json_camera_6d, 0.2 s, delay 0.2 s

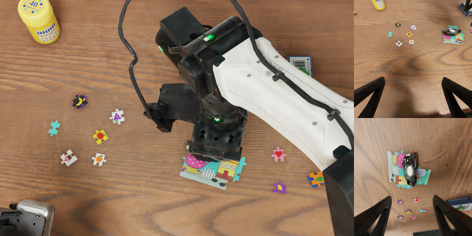R 69 24 821, 10 38 92, 21 -91 35, 66. L -169 163 736, 24 -36 90, 96 19 -18, 91. Camera 850, -5 -40 -92
{"right": {"position": [0.069, 0.024, 0.821], "rotation": [-0.972, -0.159, 0.173, 0.212, -0.911, 0.355], "gripper": 0.066}, "left": {"position": [-0.169, 0.163, 0.736], "rotation": [0.102, -0.912, -0.396, 0.965, 0.187, -0.184], "gripper": 0.091}}

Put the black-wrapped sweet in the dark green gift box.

{"right": {"position": [0.055, 0.027, 0.830], "rotation": [-0.995, -0.049, 0.090, 0.082, -0.911, 0.405], "gripper": 0.066}, "left": {"position": [-0.169, 0.163, 0.736], "rotation": [0.102, -0.912, -0.396, 0.965, 0.187, -0.184], "gripper": 0.091}}
